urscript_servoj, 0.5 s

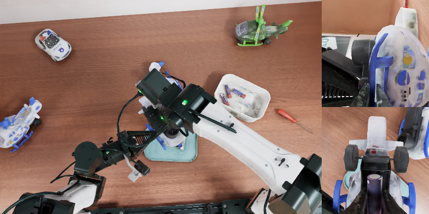R joints 44 97 87 -60 1 10, 276 23 190, 25 21 -95, 58 -82 -4, 13. L joints -15 80 4 72 53 91, 221 49 169, 37 -93 -4, -4 3 -100, 5. Camera 54 33 900, 32 -2 -95, -6 -100 0
servoj([0.7693, 1.6968, 1.5206, -1.0509, 0.0158, 0.1743]) # right
rq_move(220) # right
servoj([-0.2689, 1.3908, 0.0679, 1.2648, 0.9198, 1.5942]) # left
rq_move(241) # left

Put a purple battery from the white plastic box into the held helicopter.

servoj([0.7692, 1.6891, 1.5171, -1.0500, 0.0158, 0.1743]) # right
rq_move(181) # right
servoj([-0.2722, 1.3853, 0.0653, 1.2625, 0.9029, 1.5906]) # left
rq_move(255) # left
